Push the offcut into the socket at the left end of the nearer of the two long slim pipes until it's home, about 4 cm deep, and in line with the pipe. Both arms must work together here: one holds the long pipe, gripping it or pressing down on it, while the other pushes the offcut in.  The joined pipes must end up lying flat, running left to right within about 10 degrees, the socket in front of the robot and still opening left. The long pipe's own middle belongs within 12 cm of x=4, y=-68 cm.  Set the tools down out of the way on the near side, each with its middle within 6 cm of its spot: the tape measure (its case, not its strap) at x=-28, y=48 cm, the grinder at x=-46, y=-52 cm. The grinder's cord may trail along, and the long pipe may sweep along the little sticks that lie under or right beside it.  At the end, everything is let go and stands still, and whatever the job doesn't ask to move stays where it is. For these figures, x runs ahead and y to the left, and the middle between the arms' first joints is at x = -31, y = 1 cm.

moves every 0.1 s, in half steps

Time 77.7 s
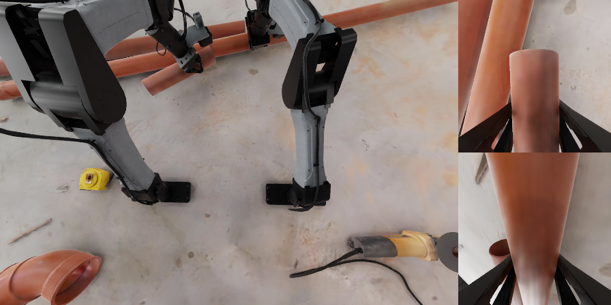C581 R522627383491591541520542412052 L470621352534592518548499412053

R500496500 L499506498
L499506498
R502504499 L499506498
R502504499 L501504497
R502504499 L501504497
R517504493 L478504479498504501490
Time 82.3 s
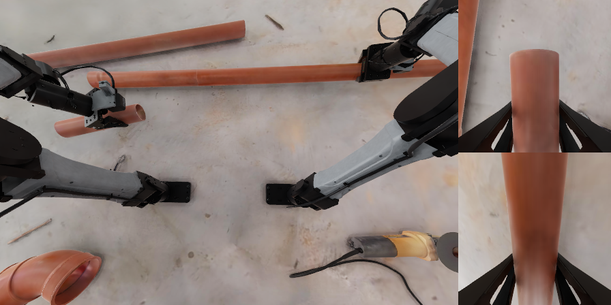C581 R620623344519592535504535406052 L409620301538593506521498402053

R607522466484502476490 L494490496
R615524465484502476490 L495490498
R602528470484500478490 L497490497
R604540463481502480490 L497490497
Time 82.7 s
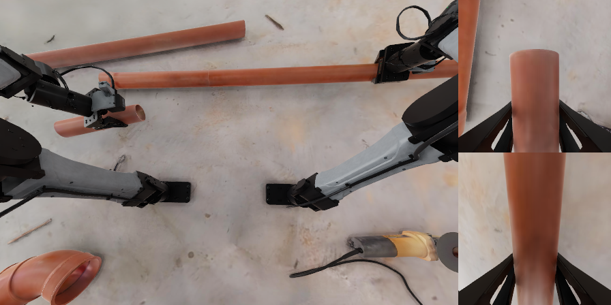C581 R629620341524590536503536407052 L409620301537593506521498402053

R607550460480502482490 L497490497
R618552460478504483490 L497490499
R601550462478502483490 L497494499
R602550460480504482490
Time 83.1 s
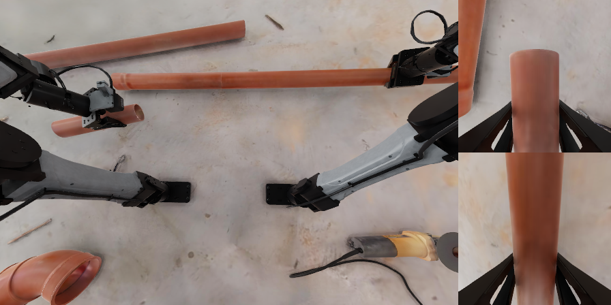C581 R642620336529590533502534406052 L409619300537593507521499402053

R604548459480504482490
R617546458480504482490
R599546463479502485490
R601546456479504485490
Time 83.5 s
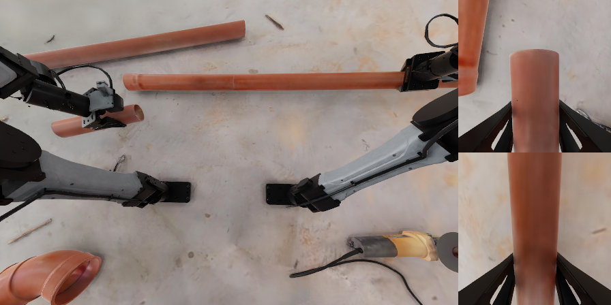C581 R652620333532589532501534406052 L409619300537593507521499402053

R604548454479504485490
R615548454480504484490
R597548457481504486490
R596550454479504487490
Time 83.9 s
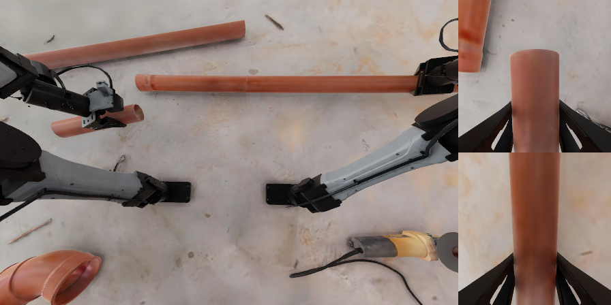C581 R663621329536588530500533405052 L408619300537593507521499402053

R590550456480504489490
R590550462482502488490
R578550463483502490490
R568556465481500491490
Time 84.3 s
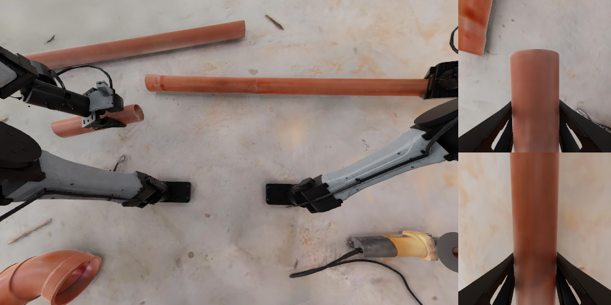C581 R672621326539588528499531405052 L408619300537593507521499402053

R558562467482500492490
R553566471484500492490
R550566470482500492490
R548560474484500492490
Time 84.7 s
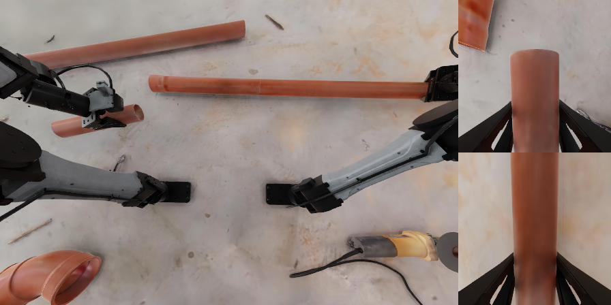C581 R675624325539588527498530405052 L408619300537593507521499402053

R544558475484498492490
R540558477485498491490
R538560478485498491490
R534566477484498494490
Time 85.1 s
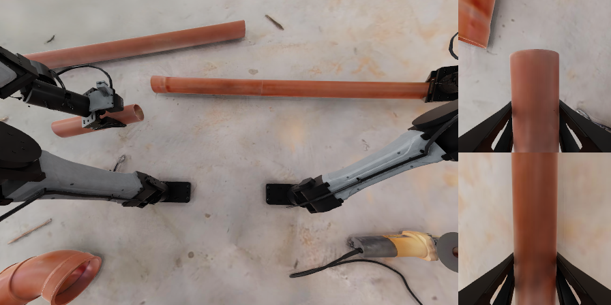C581 R677624325541587528498531405052 L408619300537593507521499402053

R528572473481498497490
R525572472481498497490
R525570472481498497490
R525568472481498497490
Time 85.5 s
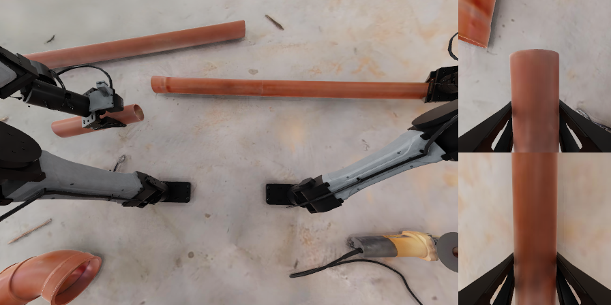C581 R677625325541587528498531405052 L408619300537593507521499402053

R525568472481498497490
R525568472481498497490
R522562474482498499490
R518544480486498497490
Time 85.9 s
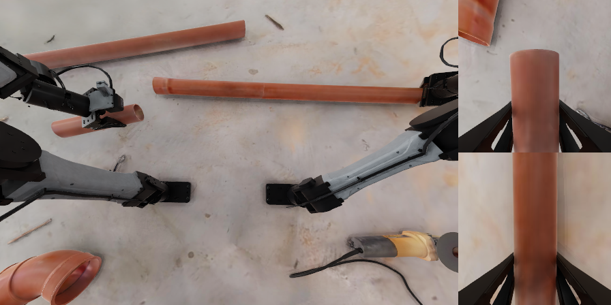C581 R679630323541588524498528404052 L408619300537593507521499402053

R512524488490496498490
R511524489490496498490
R507524491491496499490
R501524491494496500490
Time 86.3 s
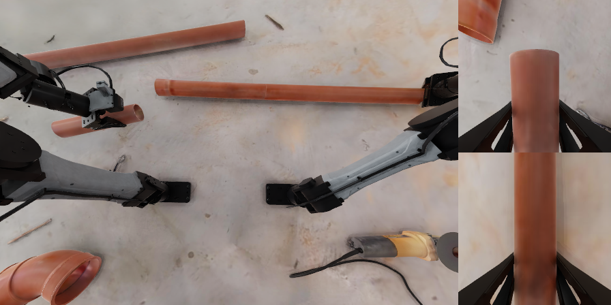C581 R681630323544587523498526403052 L408619300537593507521499402053

R497524493495496504490
R492524492495496504490
R491524495496496506490
R491524493496496506490
R491524495496496506490 L500502530500508506490
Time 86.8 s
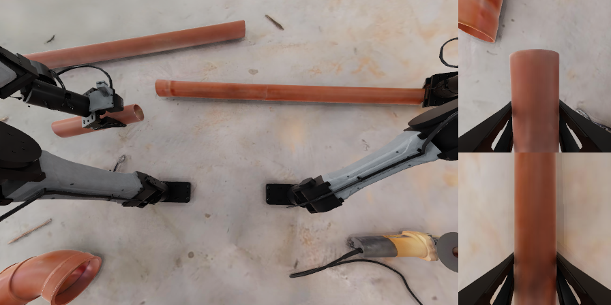C581 R682630323544587522499526403052 L408619301536593507521499402053

R491524495496496506490 L501506560499516513490
R491522495496496506490 L499510561499516513490
R491522495496496506490 L506524567495516513490
R491522495496498506490 L501530571491514515490
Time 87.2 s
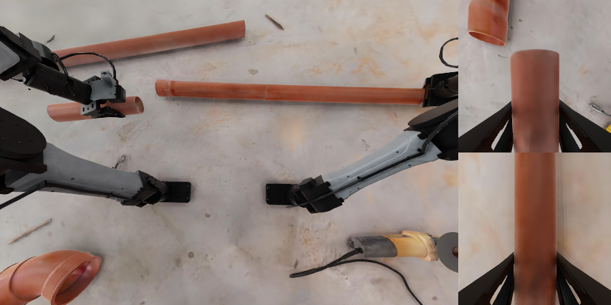C581 R682630323544587522499526403052 L408618310530595505511502401053

R491522495496498506490 L499528565493510514490
R491522495496498506490 L500528567494512516490
R491522495498498505490 L498528572492512518490
R491522495498498505490 L501528565492512516490
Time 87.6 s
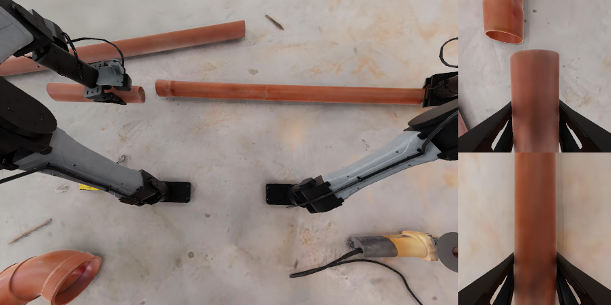C581 R682630323544587522499526403052 L408619322521598503502503400053

R491522495496498506490 L502530558491510515490
R491522495496498506490 L500530552493508514490
R491522495498498505490 L501528549493508514490
R491522495498498505490 L504528542491508510490
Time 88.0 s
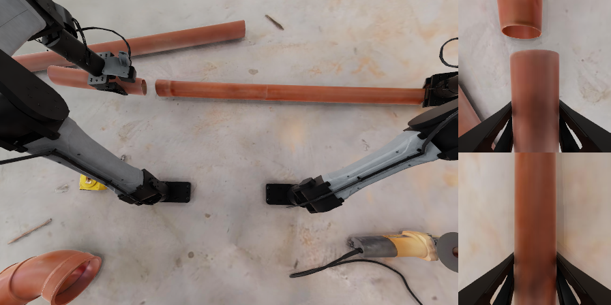C581 R682630323544587522499525403052 L407620331514599502495503400053

R491522495498498505490 L504526526490504508490
R491522495498498505490 L509532516492502506490
R491522495498498505490 L513536510491502504490
R491522495498498505490 L517540510493500503490
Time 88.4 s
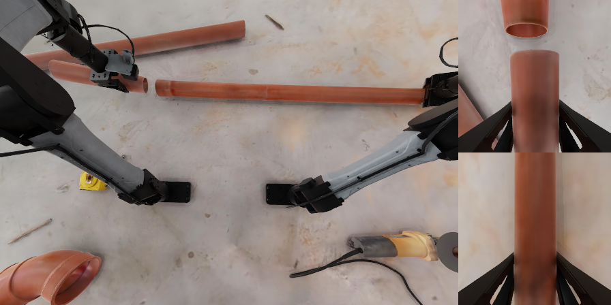C581 R682630323544587522499525403052 L408621333512599500493501400053

R490522496498498505490 L518542512493500503490
R491522495496498506490 L516536508494500502490
R491522495496498506490 L517540504492498501490
R491522495498498505490 L517544499491498499490
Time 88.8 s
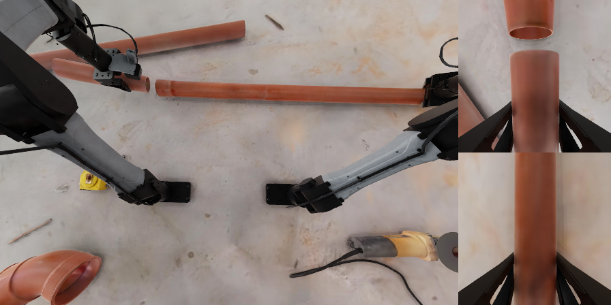C581 R682630323544587522499525403052 L409622335510599501492502400053

R491522495498498505490 L518546497491498499490
R491522495498498505490 L517544493491498499490
R491522495498498505490 L515544489488498498490
R491522495498498505490 L515540489488498498490
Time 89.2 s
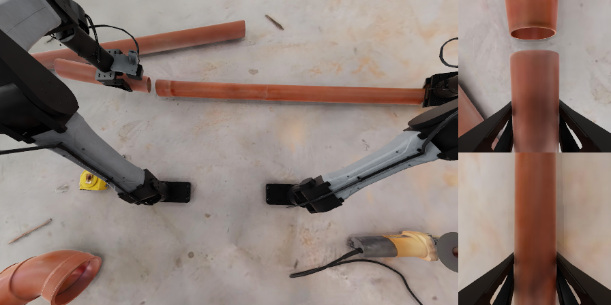C581 R682630323544587522499525403052 L409623335510599502492503400053

R491522495498498505490 L514538492488498498490
R491522495498498505490 L514538492488500498490
R491522495498498505490 L512532493491500499490
R491522495498498505490 L507520495
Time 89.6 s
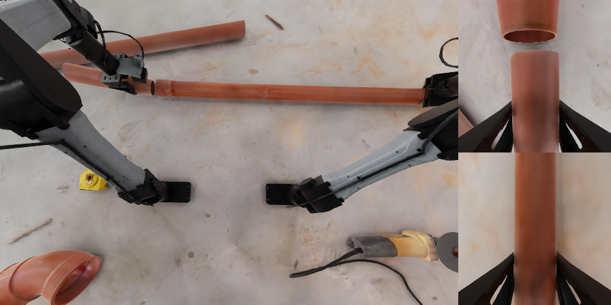C581 R682630323544587522499525403052 L411627334511599498492498400053

R491522495498498505490 L501506497
R491522495498498505490
R490522496498498505490
R487522495498498505490 L511508500
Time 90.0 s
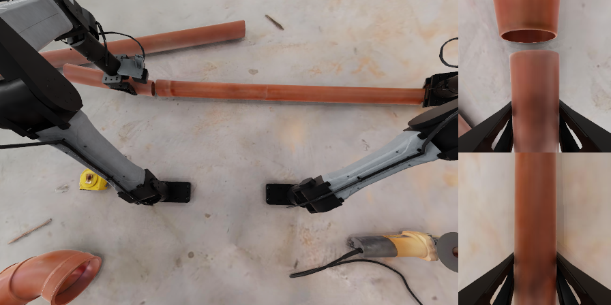C581 R682630323544587522499525403052 L411627334511599497493498400053

R483522496498498505490 L520514502500498500490
R481524495496498506490 L526512500
R476524495496498506490 L523504499
R476524495496498506490 L527502497
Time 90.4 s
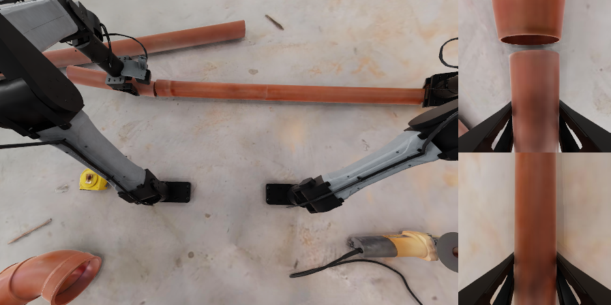C581 R682630323545586523499526403052 L412629334509600497494498400053

R476524495496498506490 L532502498
R476522495496498506490 L534500499
R476524495496498506490 L534496499
R477522497495498509490 L530490498500502494490
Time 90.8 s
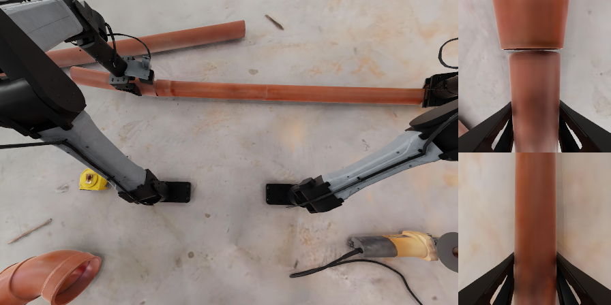C581 R682630323546586523499526404052 L414629334508600497494498400053

R476522495495498509490 L522482500500502494490
R479522496495498509490 L514480503502500490490
R477522497495498509490 L509478505504500488490
R479522496495498509490 L514480507502500480490
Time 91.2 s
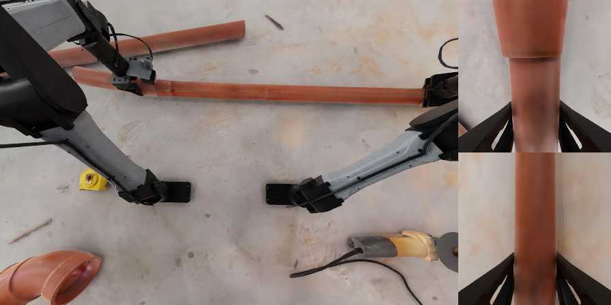C581 R682630323546586523499526404052 L416629334508600496493497400053

R479522496495498509490 L519484509503500471490
R479522496497498508490 L520486511506500472490
R480522498497498508490 L521482513508502477490
R480522498497498508490 L519480514508504482490
